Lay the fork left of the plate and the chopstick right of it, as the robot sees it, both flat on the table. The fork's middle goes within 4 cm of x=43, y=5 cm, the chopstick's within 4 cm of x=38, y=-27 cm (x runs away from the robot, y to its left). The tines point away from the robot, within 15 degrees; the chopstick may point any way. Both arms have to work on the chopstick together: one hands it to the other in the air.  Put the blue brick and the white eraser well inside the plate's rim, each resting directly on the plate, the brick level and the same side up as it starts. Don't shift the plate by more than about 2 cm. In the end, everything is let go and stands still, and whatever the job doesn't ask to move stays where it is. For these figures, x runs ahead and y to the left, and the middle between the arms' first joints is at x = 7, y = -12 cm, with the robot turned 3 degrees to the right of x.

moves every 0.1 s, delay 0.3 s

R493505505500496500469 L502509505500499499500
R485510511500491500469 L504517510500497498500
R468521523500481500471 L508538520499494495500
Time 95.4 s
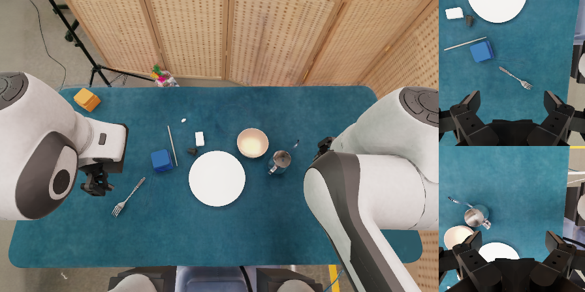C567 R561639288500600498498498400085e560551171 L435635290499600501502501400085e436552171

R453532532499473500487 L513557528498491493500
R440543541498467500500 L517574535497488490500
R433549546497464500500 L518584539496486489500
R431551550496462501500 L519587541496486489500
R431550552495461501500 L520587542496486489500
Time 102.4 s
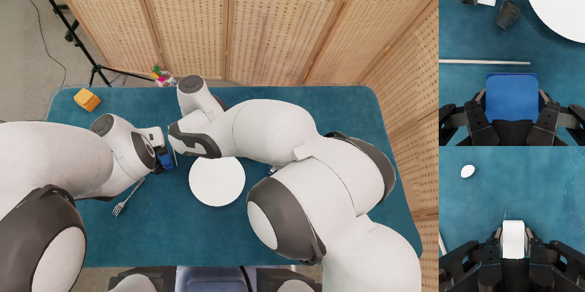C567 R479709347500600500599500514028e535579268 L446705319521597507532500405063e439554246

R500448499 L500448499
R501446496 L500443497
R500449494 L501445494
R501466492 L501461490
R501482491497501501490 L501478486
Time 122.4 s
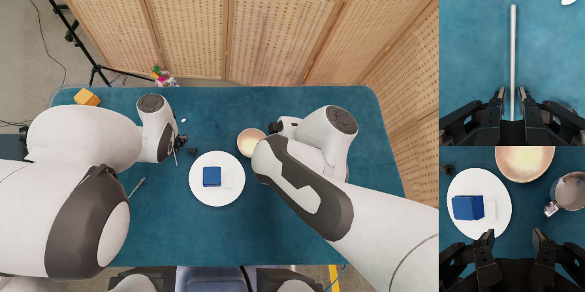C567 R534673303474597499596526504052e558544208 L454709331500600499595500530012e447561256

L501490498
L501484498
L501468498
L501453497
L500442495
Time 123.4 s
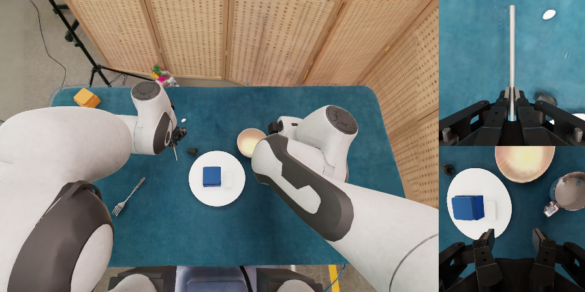C567 R534673303474597499596526504052e558544208 L456696333502600500595498530005e445556249

L494494487499501504496
L494496487499500504496
L494496488499500504496
L494495489500500504496
L495494490500499503496
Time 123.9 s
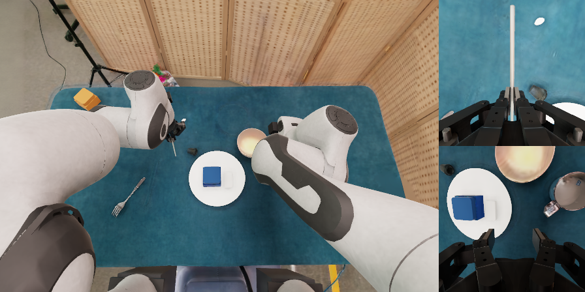C567 R534673303474597499596526504052e558544208 L456688334503600500595497530005e443552243

L497494492
L499494495
L499496498
hold
hold
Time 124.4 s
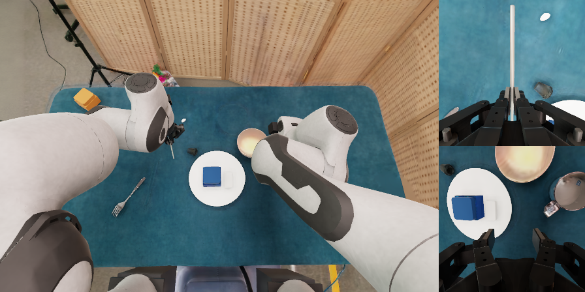C567 R534673303474597499596526504052e558544208 L455688331500600500596500529005e443552241

L500503502
L500503502
L500503502
L500503502
L500503502
L500503502
L500503502
L500503502
L500502502
L501502502
L501501503
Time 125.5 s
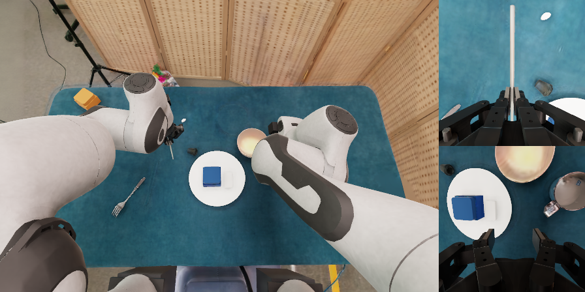C567 R534673303474597499596526504052e558544208 L455686330500600500595500530005e443551240

L501500503
L501499504
L501499503
L501500502
L500500501
hold
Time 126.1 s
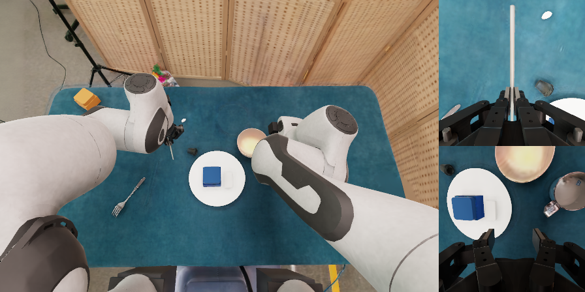C567 R534673303474597499596526504052e558544208 L455687330500600500595500530005e443551240

hold
L504499490501502496496
L507497479502504491496
L514494457504508483496
L517490437505512475496
L516484422506514472496
L514478415507514471496
R490499501500500502500 L512476419507513473496
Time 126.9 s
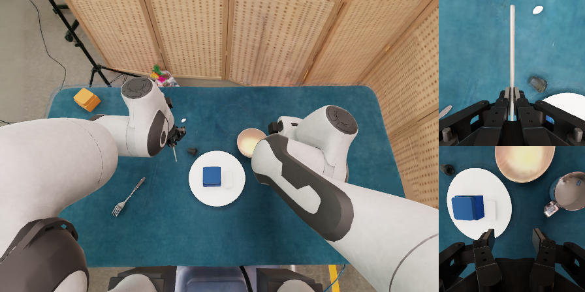C567 R534673303474597499596526504052e558544208 L459688327509600501596491526005e443550238

R480499502500500504500 L514476425506512474496
R456499505500500508500 L512478439504510478496
R437498507500499511500 L510481453504508482496
R420499510500498514500 L507485471504505488496
R413502512500498515500 L506488482504502491496
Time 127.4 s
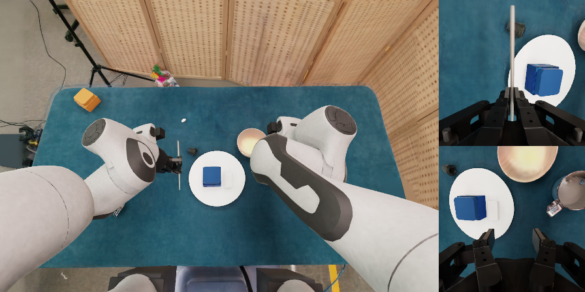C567 R531672303472596499596528503052e557544209 L465686302541591502591459510005e438545222

R411506515500497516500 L505490489503501494496
R413510517500498516500 L505491492503501494496
R418518518500498512500 L504492492503501495496
R423525518501498507500 L504492492503501495496
R436532517501498503500 L502492493502501496496
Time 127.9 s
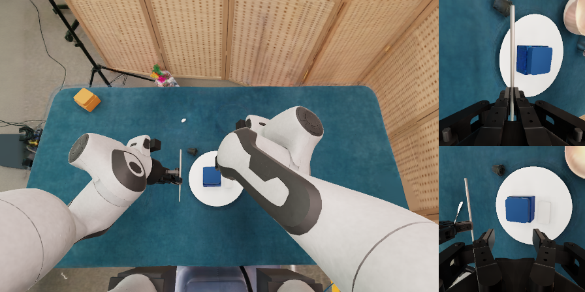C567 R501668303454589498589546502052e555544213 L467683295549587501587451506005e436544214

R445536514 L501493494502500497496
R460536513 L500495497
R471534512 L500498498
R481528511
R486523510 L499502501
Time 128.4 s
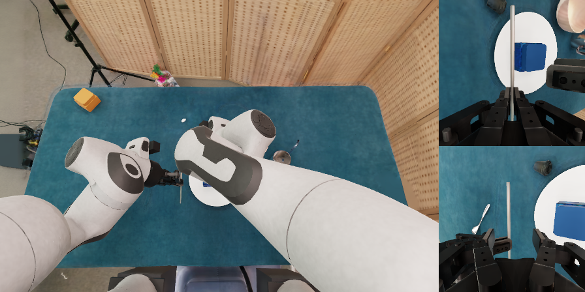C567 R475674304447585497585553503052e548547226 L468682293553585502585447504005e435544212

R491516509 L499502502
R495512509 L499502502
R497509508503499500500 L499502502
R498508508503499500500 L499502502
R498509507503499500500 L500502502
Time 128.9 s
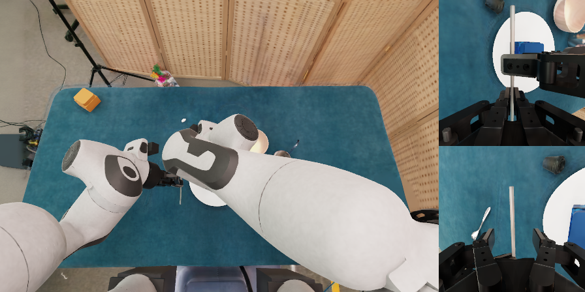C567 R469681305447585496585553502052e544551234 L468681292553585503584447504005e434544210

R498509507 L500502502
R499509505 L500502502
R499507504 L500502502
R499504503 L500502502
R500501502 L500502502
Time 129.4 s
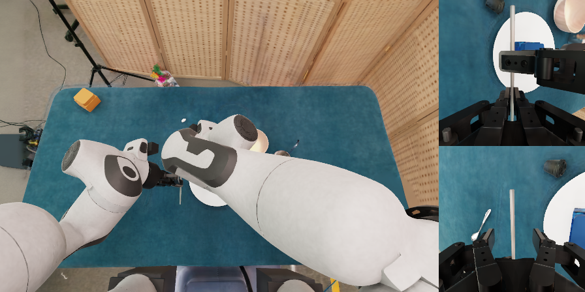C567 R469682306447585497585553503052e544551235 L468681292553585503584447504005e434544210

R501499502 L500502502
R501498501 L500502502
R501498500 L500502501
R501498499
R501498498
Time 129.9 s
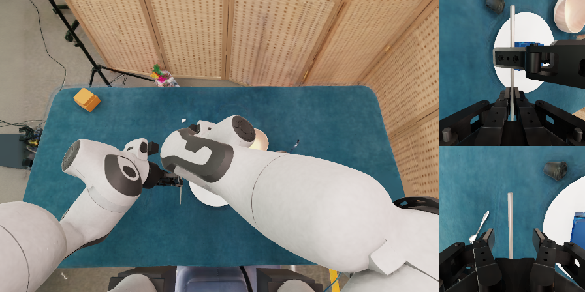C567 R468684307447585497585553504052e543552237 L468681292553585503584447504005e435544210

R501498498
R501498498
R501498498
R501498498
R501498498
